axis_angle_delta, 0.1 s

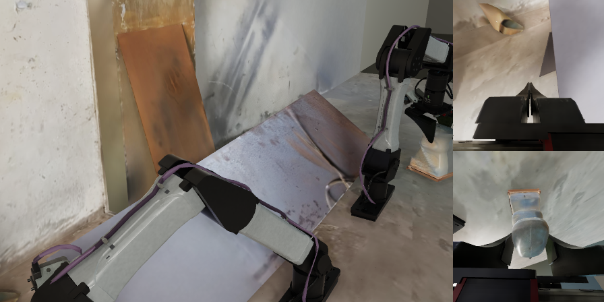R -94 -538 122, 5 -18 -98, -46 -88 14, 65. L 270 596 65, 84 -35 -40, -38 -92 1, 0. Camera -260 922 631, 50 -78 -39, -84 -54 -1

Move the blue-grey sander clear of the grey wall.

right position: 0.5 1.6 -2.6; rotation: 0.88 -0.45 -0.15 7.4; gripper: 2.4
left position: 0.0 0.0 -0.1; rotation: -0.93 0.36 0.06 0.2
